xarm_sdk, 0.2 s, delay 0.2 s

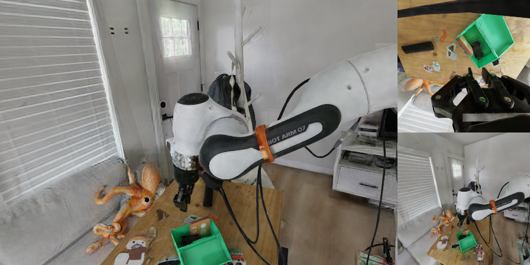R 584 144 162, 19 -9 -98, -25 96 -14, 29. Camera 250 569 597, 50 -79 -36, -86 -51 -6
arm.set_servo_cartesian([583.6, 144.1, 162.0, -172.0, 9.4, -164.3])
arm.set_gripper_position(283)

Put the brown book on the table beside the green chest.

arm.set_servo_cartesian([571.5, 126.1, 160.0, -176.1, 4.0, -144.6])
arm.set_gripper_position(288)
